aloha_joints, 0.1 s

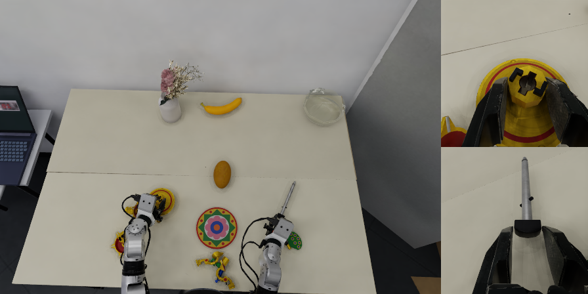R joints -15 4 -16 -17 15 44 -19, 346 -222 40, 85 -30 -44, -39 -91 -15, 25. L joints -32 28 8 6 -9 47 -27, 401 202 56, 82 -24 -51, -28 -96 -1, 32. Camera 72 -42 1107, 46 3 -89, 3 -100 -2
[-0.558, 0.487, 0.133, 0.103, -0.165, 0.828, -0.464, 0.39, -0.269, 0.065, -0.271, -0.305, 0.269, 0.770, -0.327, 0.31]

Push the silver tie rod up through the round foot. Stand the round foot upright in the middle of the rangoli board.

[-0.589, 0.511, 0.157, 0.022, -0.189, 0.923, -0.465, 0.00, -0.302, 0.063, -0.298, -0.414, 0.305, 0.907, -0.363, 0.00]
